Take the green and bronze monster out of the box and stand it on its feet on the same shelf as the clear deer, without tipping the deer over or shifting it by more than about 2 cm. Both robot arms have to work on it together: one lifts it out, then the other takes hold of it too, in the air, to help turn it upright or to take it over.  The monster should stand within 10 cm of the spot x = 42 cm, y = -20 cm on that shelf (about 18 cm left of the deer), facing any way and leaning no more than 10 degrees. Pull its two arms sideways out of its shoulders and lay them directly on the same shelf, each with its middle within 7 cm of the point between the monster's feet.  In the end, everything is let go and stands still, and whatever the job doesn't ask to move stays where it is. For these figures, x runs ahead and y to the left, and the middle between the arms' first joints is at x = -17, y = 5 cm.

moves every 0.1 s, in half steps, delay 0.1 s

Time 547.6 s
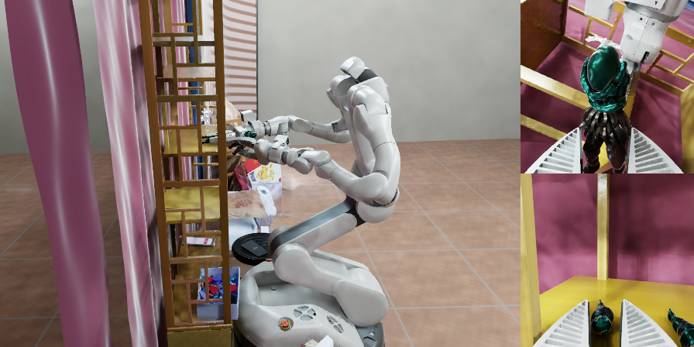C520 R444631732407509465465500593035e604647784 L474633702422502562529590533051e585628577

R552500517 L508494519530500477490
R563500519498496499510 L507492518530500477490
R572498521498494499510 L505494516530500477490
R576500519498494499516 L505494516530498477490
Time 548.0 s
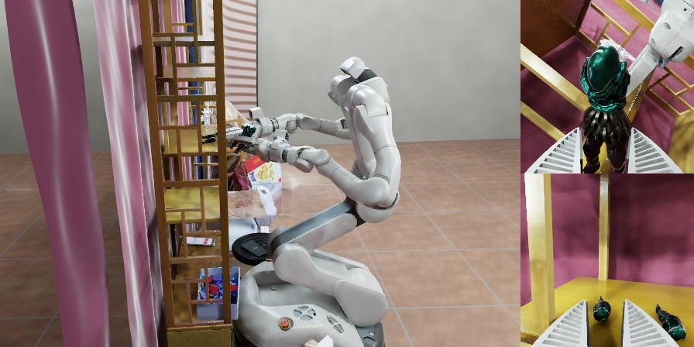C520 R454629737407508463463499593041e615642785 L475631706422501563542576550051e588633581

R578498513500492500512 L505496516530498477490
R548502509500494500507 L504498508519500484490
R547498500500494500505 L504500508518500483490
R561484495503490502500 L506500515523500480490
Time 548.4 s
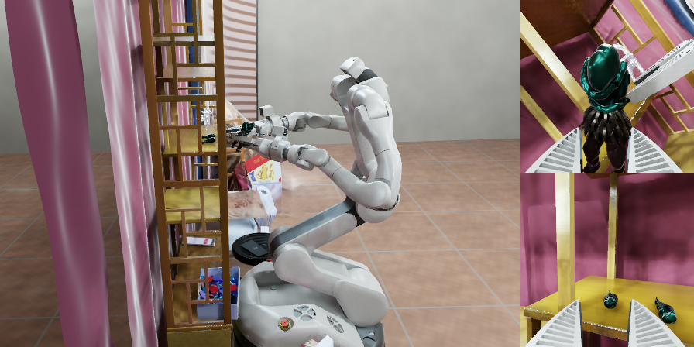C520 R466627738409507458458498591054e628634784 L475630708422500562550561562051e591639586

R544492498502492501500 L506500512516500485490
R543492490502492501500 L504500511518500486490
R554480481502488504500 L506498515526500479490
R540488487502492501500 L504500511516500485490
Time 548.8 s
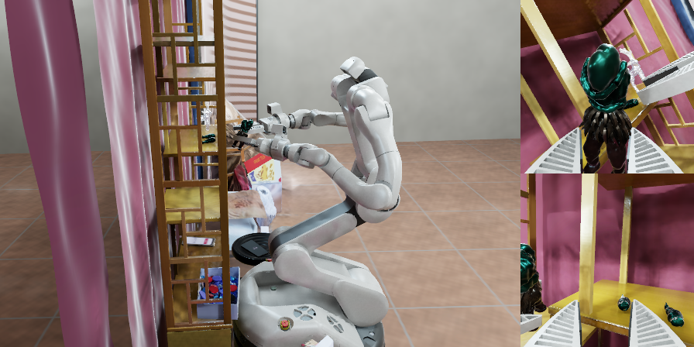C520 R476623736412505452452496588056e635629783 L476629711422500563556545569051e593642590

R538488486502492501500 L504502508516500485490
R552478477502488504500 L506498515524502481490
R538486486500492503500 L506500512518500486490
R529490484502494501500 L504504511515500486490
